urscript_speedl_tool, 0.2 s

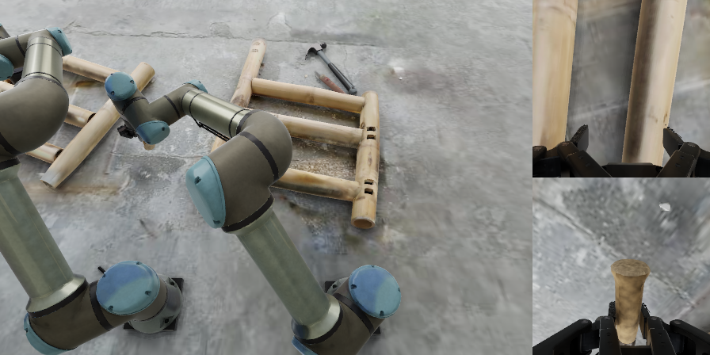R -410 874 705, -16 95 26, -85 0 -53, 28. L -754 835 797, 0 100 0, 25 0 97, 87. Camera 952, 2 85 52, 100 -2 0

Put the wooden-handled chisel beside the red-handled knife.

speedl(in_tool([-0.017, 0.000, -0.050, 0.00, 0.00, 0.00]), a=5) # right
rq_move(255) # right
speedl(in_tool([0.000, 0.000, 0.000, 0.00, 0.00, 0.00]), a=5) # left
rq_move(0) # left
